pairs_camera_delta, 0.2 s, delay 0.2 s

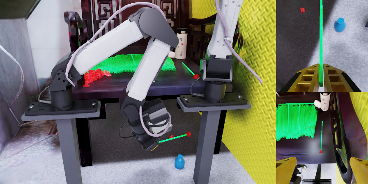R 254 -363 812, -5 60 80, 100 -3 8, 94. L 50 199 814, 29 60 74, 52 55 -65, 4. Camera 638, 0 -92 -39

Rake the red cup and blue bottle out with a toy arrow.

R: position x=+0 y=+0 z=+0 rotation rx=+0.1 ry=+0.0 rz=+0.0 | L: position x=-7 y=+3 z=-2 rotation rx=-0.7 ry=-1.6 rz=-0.2 grip=-4
